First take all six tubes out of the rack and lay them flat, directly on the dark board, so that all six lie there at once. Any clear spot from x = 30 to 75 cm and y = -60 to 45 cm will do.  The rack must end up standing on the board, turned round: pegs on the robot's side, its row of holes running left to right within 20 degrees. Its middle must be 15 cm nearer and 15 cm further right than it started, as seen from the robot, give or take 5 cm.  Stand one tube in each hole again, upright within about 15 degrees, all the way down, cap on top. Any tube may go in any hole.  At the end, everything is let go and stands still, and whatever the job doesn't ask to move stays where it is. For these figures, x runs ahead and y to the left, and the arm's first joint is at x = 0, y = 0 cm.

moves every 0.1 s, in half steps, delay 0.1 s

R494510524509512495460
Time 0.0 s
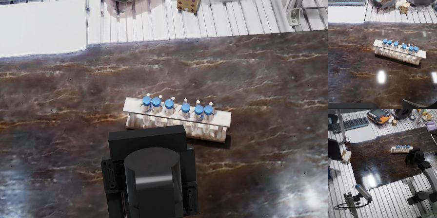C560 R493648299490565575599500513074

R489522551516524490460
R487544559517534485474
R496582555506542484500
R505602557502548483507
R509598558504550482500
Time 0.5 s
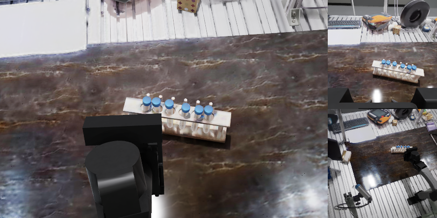C560 R488645313501547588600496501034

R509590556507552481500
R510588553507552481500
R510590551508552483500
R511588549508552483500
R510580551512550484500
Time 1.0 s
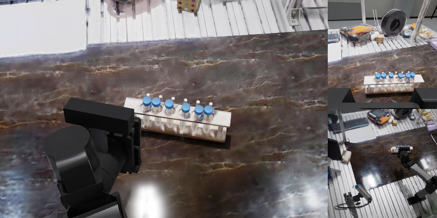C560 R484654329528533590596492473033

R504568555515550486500
R501554558519550487500
R500546556520548489500
R504538532511536489500
R507540525508534490500
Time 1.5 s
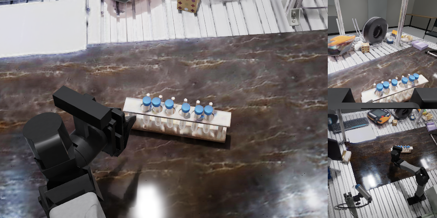C560 R482664343553518583584494447033

R505536526510532491500
R500538531510530491500
R500544516502522491500
R506548509497520490500
R510542508497518490500
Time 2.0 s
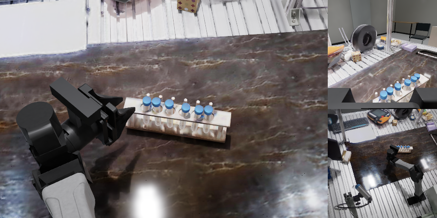C560 R482666349566509575575499434033

R511540510498516492500
R512542507495514491500
R513544509495514491500
R513544509494512491500
R512546507493512489500
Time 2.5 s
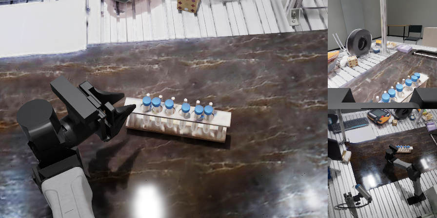C560 R482667353572504569569504428033

R511544503491510490500
R512542499487508491500
R512540497487506491500
R510536497488504493500
R510538497488504493500
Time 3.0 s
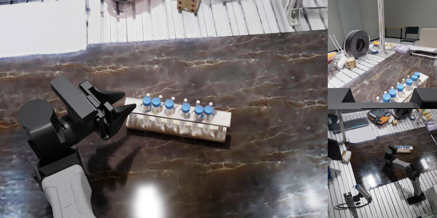C560 R482668353574502567567505426033

R508538498490504492500
R508534498490504494500
R508524498493502496500
R506508500
R506498500
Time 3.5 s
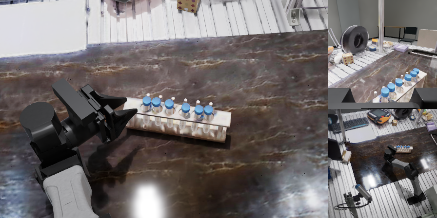C560 R483673353575503566566499425033

R504498501
hold
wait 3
R512506507
R523510515
R529514517502500499500
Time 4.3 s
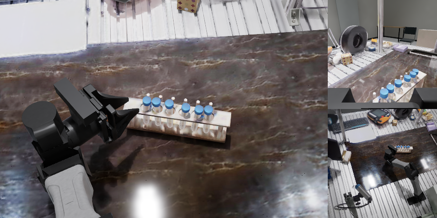C560 R484672353576503565565499424033

R519518516
R512522513
R504524514496494499500
R506520515498494501500
R509518516
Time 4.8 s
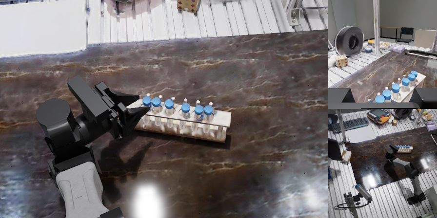C560 R490674355578502563563500422033

R509516516
R507516517
R502512516
R498510515
R495506512
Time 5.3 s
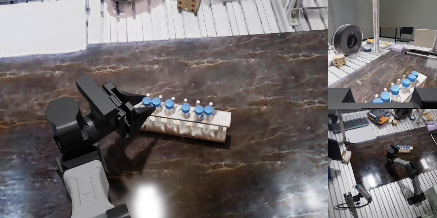C560 R493676356578503563563499422033

R492504510
R492504510
R492504510
R494504508
R495502505
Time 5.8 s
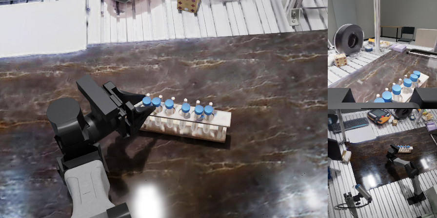C560 R492676357577503564564500423033

R497500503
hold
hold
hold
hold
R500500500500502500467
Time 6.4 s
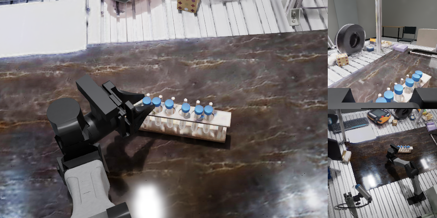C560 R492677358576503565565500424033

R500500500500502500467
R500500500500502500481
R501502498500502500485
R501502498500502500485
R501502498500502500485
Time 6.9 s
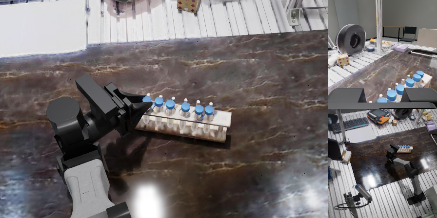C560 R492676358576503565565500424016

R503486495
R502470493
R504444491505500503490
R505418488511500503490
R506392484514500507490
R507368480519500507490
R508354477521500509490
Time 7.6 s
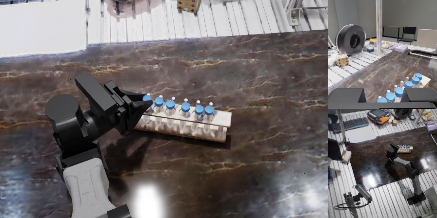C560 R492673358576503565565499424016

R511356472523500508490
R504374470515500508490
R499394467509500510490
R487430458507498517490
R476454450511496524490
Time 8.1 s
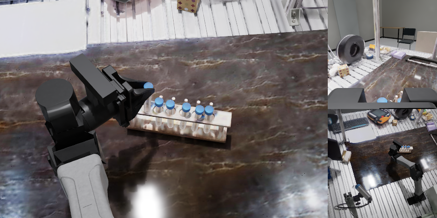C560 R493657354576504565565501424016

R471470446515498531490
R462484442514496536490
R460494442515496540490
R459498447516496543490
R456500450513496548490
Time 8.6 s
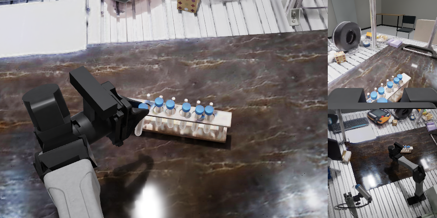C560 R490661343575519563564500424016

R454502450510498553490
R446500454508498562490
R442494462510500568490
R438492463506504571490
R436494461502504570490
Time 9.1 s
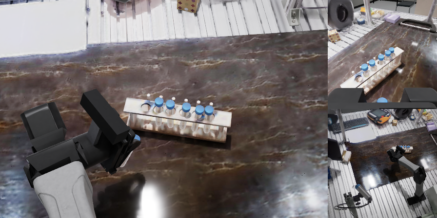C560 R486671331569543558562506422016

R433502460500506568490
R432508456495508568490
R432510454490510565490
R432512454488512565490
R430514456485514562490
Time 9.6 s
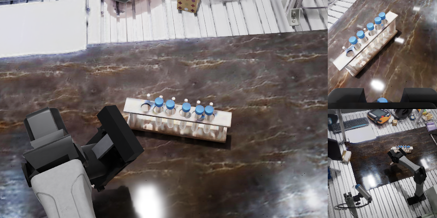C560 R477679322554570547553516416016

R429518453483516560490
R432524456480518557490
R433530458478520556490
R436540455473522553490
R440548454468522550490
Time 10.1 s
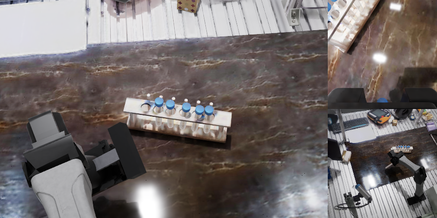C560 R466685315532589533538519410016

R459538461474516536490
R463538462473518532490
R469536463473518530490
R474536464474518528490
R481536468475516523490
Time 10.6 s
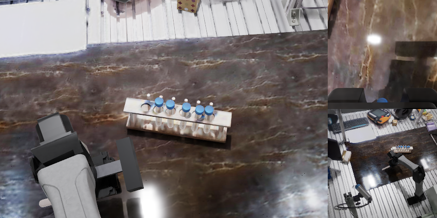C560 R458692311515597518524514404016

R488534470478512518490
R494536471481510513490
R497534472482508511490
R499532473484508510490
R498530476486508510490
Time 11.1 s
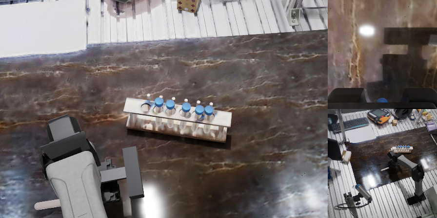C560 R456697309507599508517507402016

R498530478486508510490
R498530478486506510490
R501524479488506507490
R503518479491504505490
R501512481493502504490
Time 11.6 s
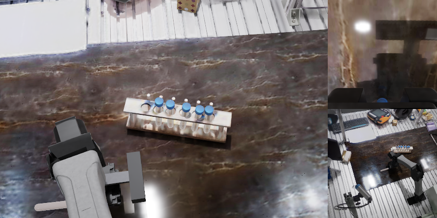C560 R455700308503600504514503401016

R501512481492502502490
R502510483494502502490
R502510483494502502490
R502508485
R502502491
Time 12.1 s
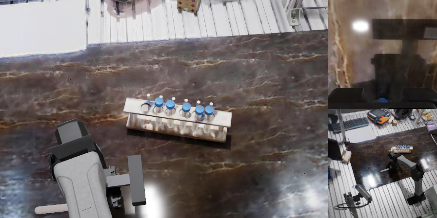C560 R455702307503600501513501401016

R501500496
R501500496
R501500496
R501500496
R501500496
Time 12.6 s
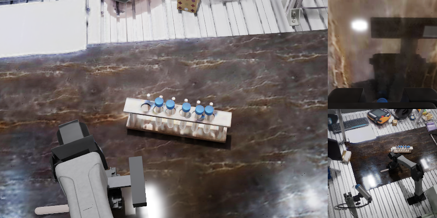C560 R455702307502600501513500401016

R501500496
R501500496
R501500496
hold
hold
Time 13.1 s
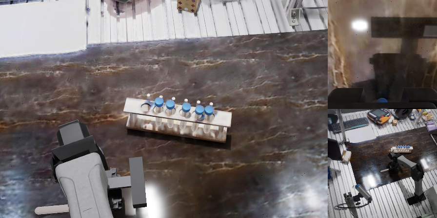C560 R455702307501600501512501401016

R501500498500498500518
R499500498500498500518
R499500498500498500517
R496494509
R498494509
R498496509
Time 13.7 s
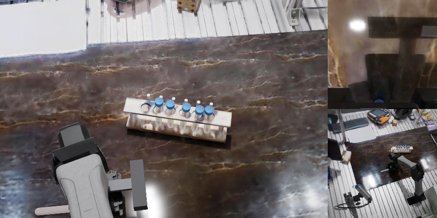C560 R456702305502600499512499401033

R502468514514490496500
R505442517523482492500
R517432531532474487500
R525424547540468485500
R533428560542466480500
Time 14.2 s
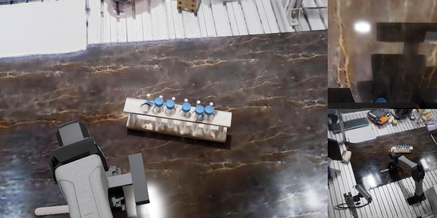C560 R457699307505600507520506402033

R542438563541466477500
R547442568543466474500
R552438571542468472500
R561436565539472469500
R564440562536474465500
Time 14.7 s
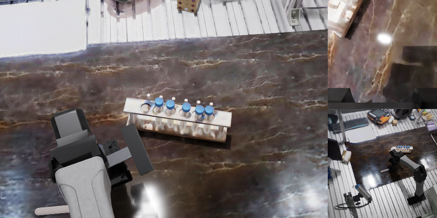C560 R462691319512593534543526414033

R560446554535476462500
R558452547535478460500
R555458535532482458500
R553460529530484457500
R550460526529488455500
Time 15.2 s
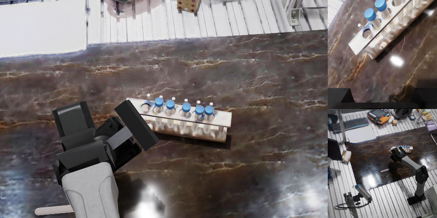C560 R469685331522578559562536430033

R546458525529490453500
R545458523528494451500
R543458520526496450500
R538458519523500448500
R538458519523502448500
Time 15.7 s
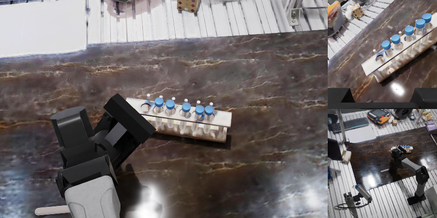C560 R476681339536556575574531441033

R540458518521508447500
R543470513517514446500
R543482513512520445500
R543498513506524445500
R541518508498530445500
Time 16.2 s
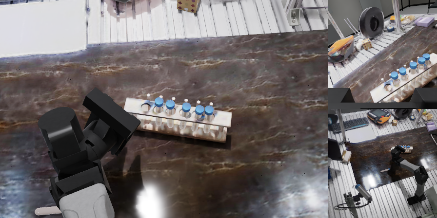C560 R481670347551525582578525443033

R538520504494536448500
R529514499492528461500
R523504502492524471500
R519490509497520482500
R515486517501516487500
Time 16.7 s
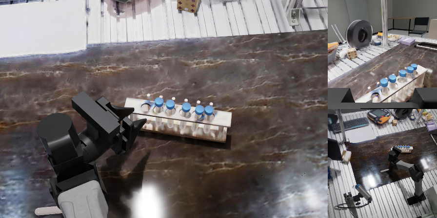C560 R487674348568510573573505431033

R515494517501516489500
R513500517501514489500
R513502517499514490500
R512502515497514490500
R511498511500510494500
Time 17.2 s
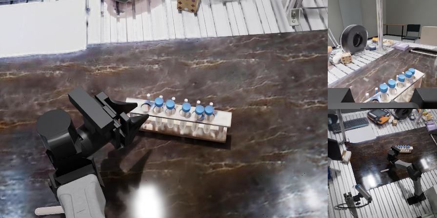C560 R489673350573505568568502427033

R509496510501508496500
R508496508499506498500
R506500509
R507498511
R506500509
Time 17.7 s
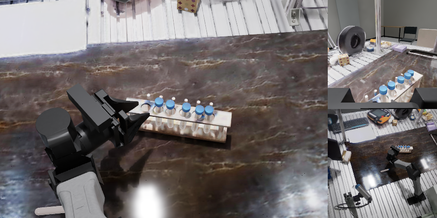C560 R489673351575503566566501425033

R507502504
R504504501
hold
hold
hold
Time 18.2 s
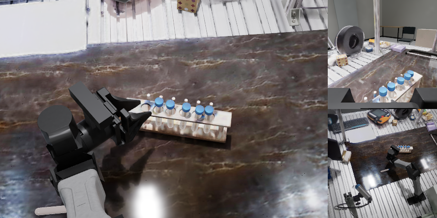C560 R490673352576503565565500424033

hold
R513504509
R523510517502502499500
R528514521
R521510517
R512506515500498500500
R507500517
R507500519
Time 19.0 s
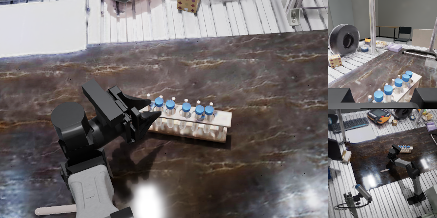C560 R496676354579503561562500421033

R509504518500496500500
R511504518
R509504516
R506502515
R501502512
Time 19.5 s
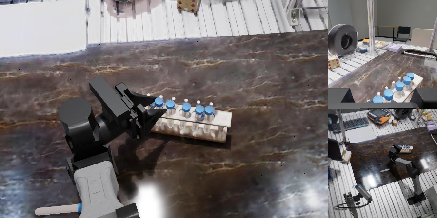C560 R499676356580503560560500420033

R497500511
R494498510
R494498510
R494498508
R494500508
R496500507
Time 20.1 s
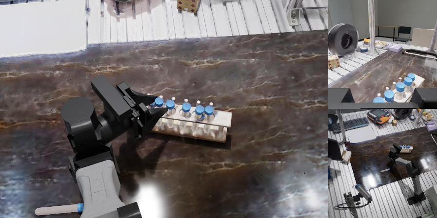C560 R499677357579503561561500421033

R497500505
hold
hold
hold
hold
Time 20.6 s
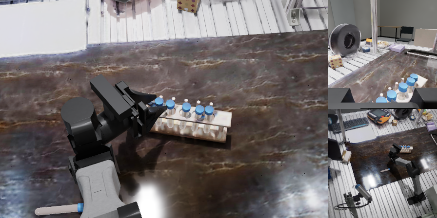C560 R498677357578503563563500422033

R500500500500502500467
R500500500500502500467
R501500498500502500482
R501500498500502500485
R499500498500502500485
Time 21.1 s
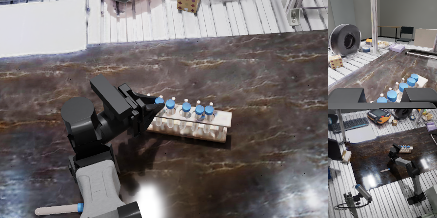C560 R498677358578503563563500422016

R499500498500502500485
R501484496
R502468493502502501490
R502442491507502502490
R503416489511502503490
R506390484516502504490
R507366480519500507490
R508354475520500507490
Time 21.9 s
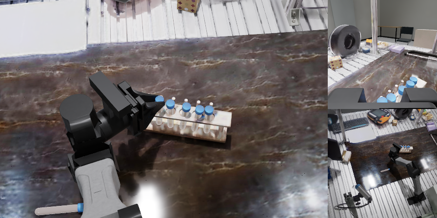C560 R499673357578503563563499422016

R509354473523500508490
R502374470517500510490
R497396466509500510490
R484432455509498518490
R472456443511498526490
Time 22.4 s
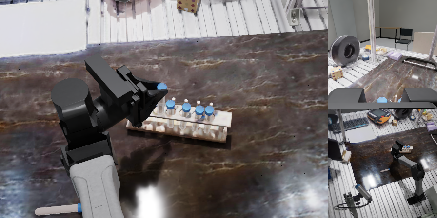C560 R500657353578504563563500422016

R466474437515498533490
R455488433518496537490
R453502434517496539490
R455512433513496540490
R454518436510496547490
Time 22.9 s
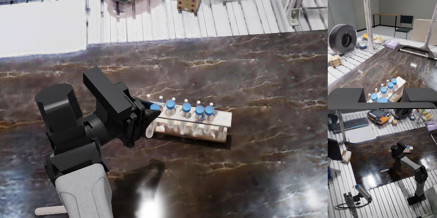C560 R496659341576519562563502422016

R450518437510496551490
R447518440507498558490
R441518441504500563490
R437518444502502568490
R433512450502504570490
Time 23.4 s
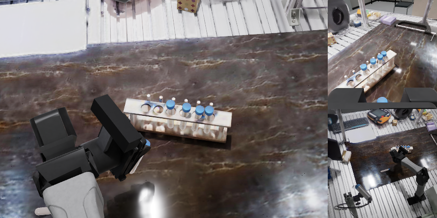C560 R490669327570543557561506421016

R429508451500508568490
R426508449497508567490
R424512448495510566490
R422518442492512562490
R423524436487512559490
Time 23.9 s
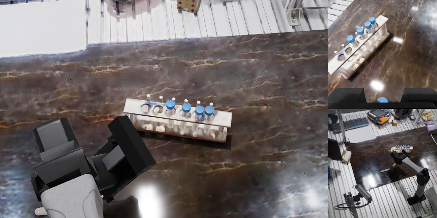C560 R482678317555570547551517416016

R424530433483514559490
R427536428478516556490
R430542424473518553490
R430544424472520551490
R432548423470520549490
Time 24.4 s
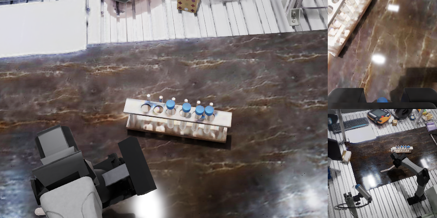C560 R470685308534589532536519409016

R448536437474516536490
R453536442473516532490
R459538447475516530490
R465544445472516526490
R472550450473514522490
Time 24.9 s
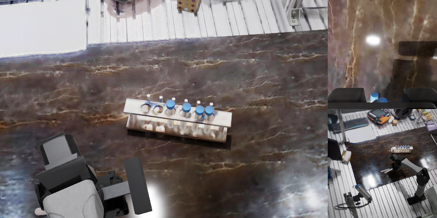C560 R462691301516597518523514404016

R479544460478512518490
R487540468481510515490
R493534473485510512490
R496532476486510510490
R498532476486508508490
